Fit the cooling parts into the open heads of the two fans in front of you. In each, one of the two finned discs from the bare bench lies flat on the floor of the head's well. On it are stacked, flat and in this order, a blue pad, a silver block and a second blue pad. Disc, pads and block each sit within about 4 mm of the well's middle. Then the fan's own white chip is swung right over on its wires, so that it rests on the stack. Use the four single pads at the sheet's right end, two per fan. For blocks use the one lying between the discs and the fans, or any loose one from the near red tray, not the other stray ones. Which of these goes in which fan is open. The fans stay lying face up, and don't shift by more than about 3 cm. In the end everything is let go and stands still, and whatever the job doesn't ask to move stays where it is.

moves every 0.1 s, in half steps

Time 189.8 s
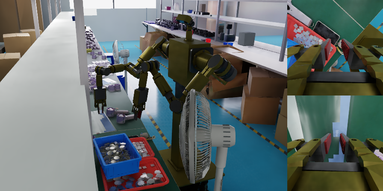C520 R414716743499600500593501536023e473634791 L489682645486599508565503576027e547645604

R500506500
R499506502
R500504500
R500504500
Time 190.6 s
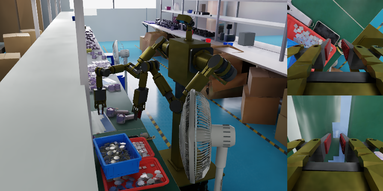C520 R414718743499600500593501537023e473634791 L489682645486599508565503576027e547645604

R499504502500502500500e494494506
R499504504
R500504500
hold
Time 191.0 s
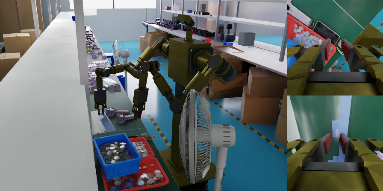C520 R414719742499600499593501536024e473634792 L489682645486599508565503576027e547645604

hold
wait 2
R500500500500500500495
R500500500500500500495
R500502500500500500495
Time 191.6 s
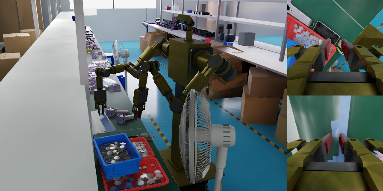C520 R415719743500600499593501536021e473634792 L489682645486599508565503576027e547645604

R500500500500500500495
R499502504500500500495
R499498502500500500495
R499500502500500500495
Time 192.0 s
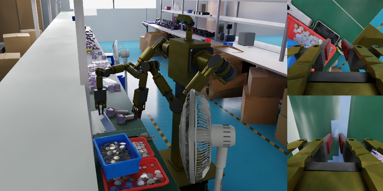C520 R415719743499600499593501536017e473634792 L489682645486599508565503576027e547645604

R500500500500500500495
R500500500500500500495
R500486500500500500509
R500470500
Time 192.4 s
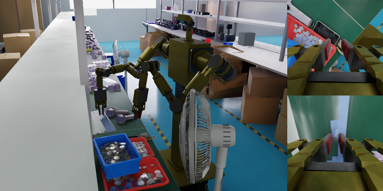C520 R415717743500600500593500536017e472634792 L489682645486599508565503576027e547645604

R503442499
R503416499
R513418492499508502500
R524428487499514504500
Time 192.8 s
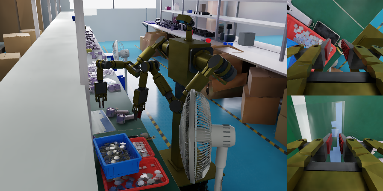C520 R417702743499600500595501532017e471632792 L489682645486599508565503576027e547645604

R536444481498522506500
R545456480497530508500
R553464477495530507500
R553464477495528509500
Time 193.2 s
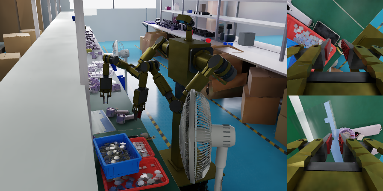C520 R425693740494600499599506513017e475637791 L489682645486599508565503576027e547645604

R551464476495528509500
R551466476494528506500
R531482486495516502500e508510494
R510498495e497500508
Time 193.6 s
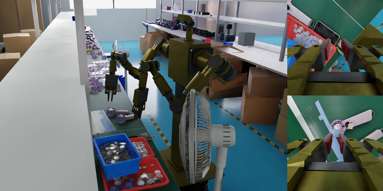C520 R435686735489599496599511495017e479642788 L489682645486599508565503576027e547645604

hold
hold
hold
R499532497499506502500e511516506
R497590497498514506500e532550522
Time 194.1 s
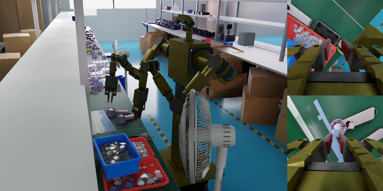C520 R434691734488599495599512491017e480644789 L489682645486599508565503576027e547645604

R502604501498514506500e539558527
R507556505500506500500e522530514
R503514503
hold
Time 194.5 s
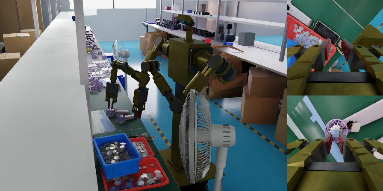C520 R435702735487599496598513487017e485650792 L489682645486599508565503576027e547645604

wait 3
R500504500
R500504500
R499504502
R499506502
R499506502
Re493496514
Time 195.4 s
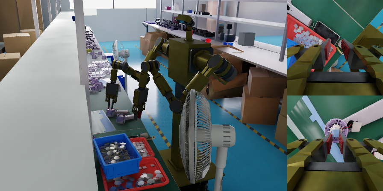C520 R435703735487599496598513487017e485651793 L489682645486599508565503576027e547645604

Re492496512
hold
hold
hold
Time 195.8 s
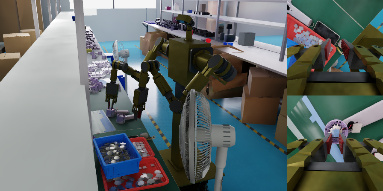C520 R435703735487599496598513487017e484650794 L489682645486599508565503576027e547645604

R500500500500500500514
R500500500500500500508
R500500500500500500505
hold
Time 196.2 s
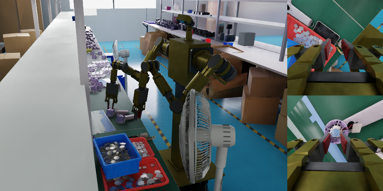C520 R435703735487599496598513487026e484650794 L489682645486599508565503576027e547645604

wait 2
R500480500
R501458503
R478452515503484497500
R453452526505468493500
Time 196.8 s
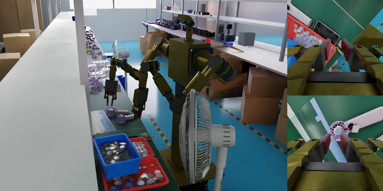C520 R433696736488599496599512493026e481646793 L489682645486599508565503576027e547645604

R440452532505466493500
R438454531505466493500
R464474519504482495500
R489490507
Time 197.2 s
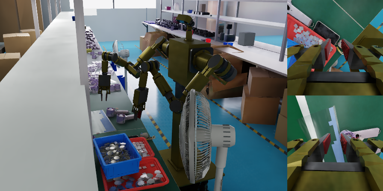C520 R422688743493600498599507514026e471634796 L489682645486599508565503576027e547645604

hold
hold
R494512500500496500500e500500500
R481542500501490498500e501500498
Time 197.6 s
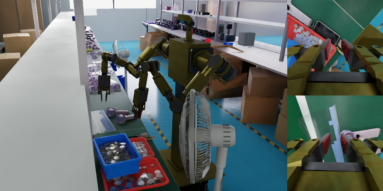C520 R421691742494600498598507517026e471634796 L489682645486599508565503576027e547645604

R468576506502482494500e501500496
R462600516503478492500e502500494
R465606526505478493500e502500494
R474594531504480495500e502500494
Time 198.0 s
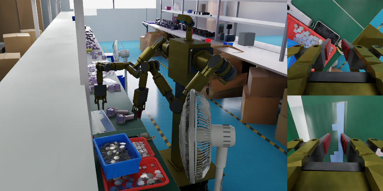C520 R414711746499600499594502533026e472634795 L489682645486599508565503576027e547645604

R486560522501488496500e501500498
R496524511e501500498
R499504502
hold
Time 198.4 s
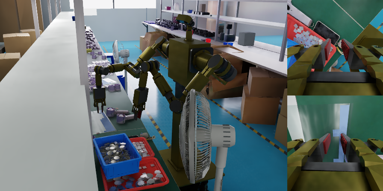C520 R412716748500600499593501536026e472634795 L489682645486599508565503576027e547645604

hold
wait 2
R499502504
R498504506
R498504506
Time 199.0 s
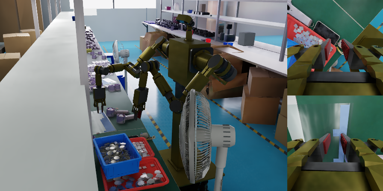C520 R412716748500600499593501537026e472634795 L489682645486599508565503576027e547645604

R499502504
R499502504
R499504504
R499504502
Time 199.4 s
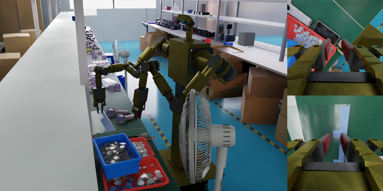C520 R412717748500600499593501537026e472634795 L489682645486599508565503576027e547645604

R499504502
hold
R500504500
R500506500
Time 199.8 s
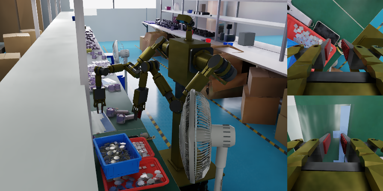C520 R412718748500600499593501537026e472634795 L489682645486599508565503576027e547645604

R499504502
R499504502
R499506502
R499506502
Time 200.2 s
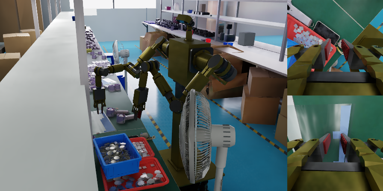C520 R412719749500600499593501537026e472635795 L489682645486599508565503576027e547645604

hold
hold
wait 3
R500500500502500501495
R502500501502500501495
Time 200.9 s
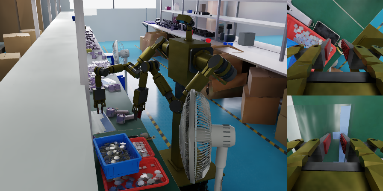C520 R412719749500600500593500537023e472635795 L489682645486599508565503576027e547645604

R500500500500500500495
R500500500500500500495
R500500500500500500495
R500500500500500500495
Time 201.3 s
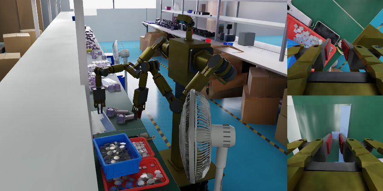C520 R412719749500600500593500537017e472635795 L489682645486599508565503576027e547645604

R500500500500500500495
R500500500500500500495
R500500500500500500495
R500484500500500500509
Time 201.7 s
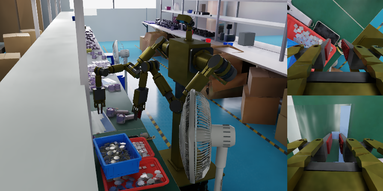C520 R412719749500600500593500537017e472634795 L489682645486599508565503576027e547645604

R500468500
R504440495
R508416490
R529420468497492503500
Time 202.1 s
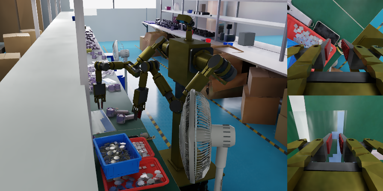C520 R414706748499600500593501538017e471633795 L489682645486599508565503576027e547645604

R550434450494486504500
R561444443496484505500
R561446441496484505500
R562446439497484503500
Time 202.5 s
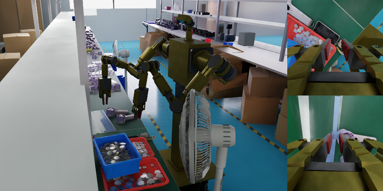C520 R426693737496600497588504547017e473635791 L489682645486599508565503576027e547645604

R562446439497486503500
R562446439496486505500
R562446439496484505500
R558450444496486505500e499482472
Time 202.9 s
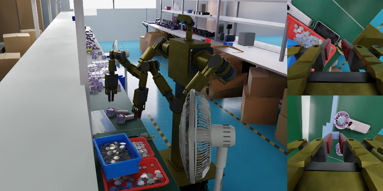C520 R439682724494600494583508556017e476635784 L489682645486599508565503576027e547645604

R552452449499488504500e495476477
R527472473499492502500
R505492491
hold
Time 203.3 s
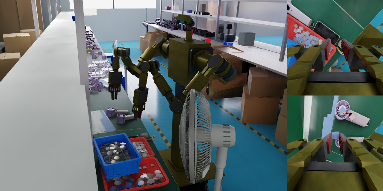C520 R444676719492599493579511560017e475632781 L489682645486599508565503576027e547645604

hold
hold
R512532483501496503500e509516499
R546602449500488506500e532552499
R584652426498480506500e551578499
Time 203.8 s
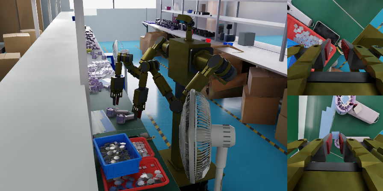C520 R450690712490599492576513564017e478638782 L489682645486599508565503576027e547645604

R585626441499482504500e547564500
R544558478500492500500e523530500
R510512495
hold
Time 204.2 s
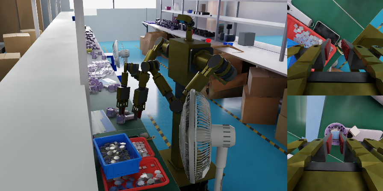C520 R458702707490599491572513568017e484645782 L489682645486599508565503576027e547645604

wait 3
R500502500
R499504502
R499504502
R497504501
R498506499
R500506500
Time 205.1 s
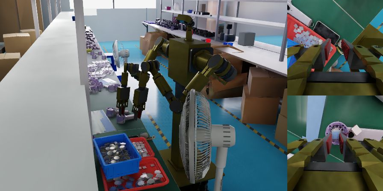C520 R458703706490599490571514569017e484645781 L489682645486599508565503576027e547645604

R499504502
hold
hold
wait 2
R500500500500500500514
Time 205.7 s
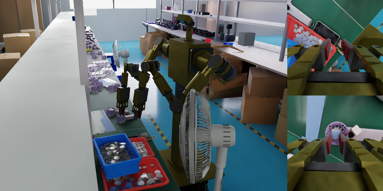C520 R458703706490599490571514569017e484645782 L489682645486599508565503576027e547645604

R500500500500500500508
R500500500500500500505
hold
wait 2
R501482503
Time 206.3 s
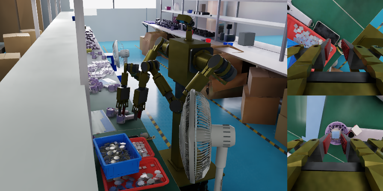C520 R458703706490599491572514569026e484645782 L489682645486599508565503576027e547645604

R505466504
R508460520493506513540
R511458534486512522540
R515466546485514524540
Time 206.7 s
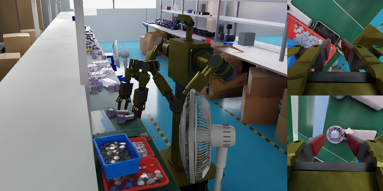C520 R460694711478597485574526562061e485649787 L489682645486599508565503576027e547645604

R517470548482516526527
R511486529491508514515e534542525
R507500509499500502507e524522498
R503500497
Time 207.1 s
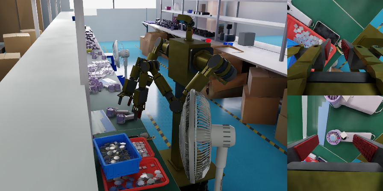C520 R461691716469593481574536557081e490656792 L489682645486599508565503576027e547645604

hold
hold
R501502498497500501500e506506500
R501504490494500504500e523520500
R504508484492502506500e544534495
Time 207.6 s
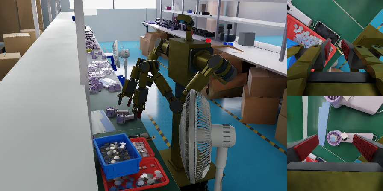C520 R461692716468593481574538556081e491657792 L489682645486599508565503576027e547645604

R506510483488502509500e566544494
R507510487488504510500e580550495
R505510498490508511500e587548495
R502510507492510510500e587540495
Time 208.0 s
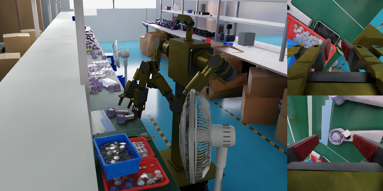C520 R461693714459588475572548551081e507667791 L489682645486599508565503576027e547645604

R502508513495508509500e580532497
R502506518495508507500e564524500
R502504513497506503500e540514500
R502502507e515504499
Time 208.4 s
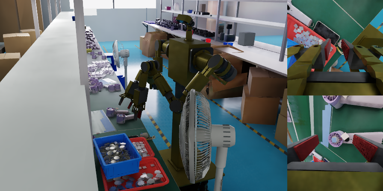C520 R461694717454585474572553545081e520672790 L489682645486599508565503576027e547645604

hold
hold
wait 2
R499508497497502503500e517506506
R499522497493506508500e556520522
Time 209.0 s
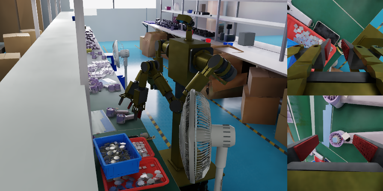C520 R460695716451583473571556543081e523673791 L489682645486599508565503576027e547645604

R501532503489508513500e583526534
R504528506492506510500e573520533
R507516505e535508515
R504504501
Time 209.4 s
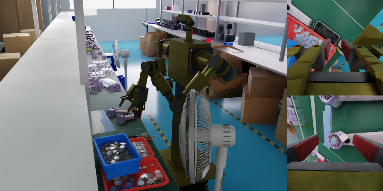C520 R461699717446579471569562538081e534676796 L489682645486599508565503576027e547645604

hold
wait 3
R492508497
R487516495
R483520494
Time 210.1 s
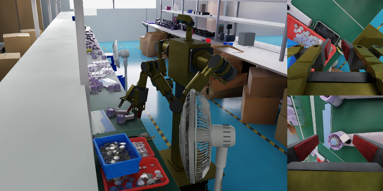C520 R459700716446579470569562538081e534676796 L489682645486599508565503576027e547645604

R482518491
R483508489
R484496490
R486488491
